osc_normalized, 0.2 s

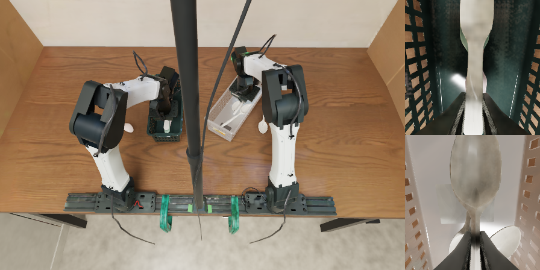R 419 -172 33, 11 -10 -99, -56 -83 2, 10. L 327 138 39, 17 2 -99, 2 -100 -1, 18. Camera -182 -16 838, 48 1 -88, 1 -100 -1

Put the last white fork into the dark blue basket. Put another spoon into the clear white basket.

[-0.002, 0.000, 0.000, 0.000, 0.000, 0.000, 1.00, 0.000, 0.000, 0.000, -0.004, 0.002, -0.001, 1.00]
